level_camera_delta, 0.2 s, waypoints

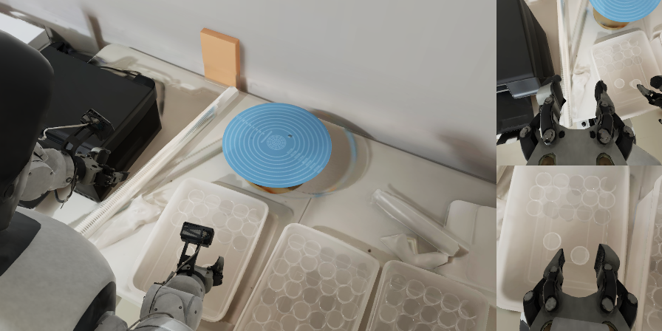R -97 1028 469, 18 68 71, 97 0 -25, 58. L -309 869 631, 45 71 54, 77 0 -64, 57. Camera 1108, 0 81 59, 100 0 0

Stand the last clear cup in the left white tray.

R506449504501500500501 L500500500500500500501
